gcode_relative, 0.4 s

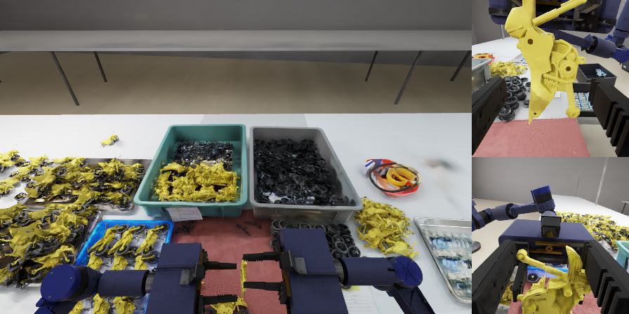R 515 -26 232, 0 100 0, 100 0 9, 40. L 518 11 176, 2 -100 -1, -100 -2 -2, 52. Base. Camera 326 0 653, 78 1 -63, 1 -100 0

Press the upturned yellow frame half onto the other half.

T1 G91 G1 X0.0 Y0.0 Z0.0 A0.0 B0.0 C0.0 S32.2
T2 G91 G1 X-1.2 Y-17.3 Z-0.8 A0.0 B-0.2 C0.1 S52.5
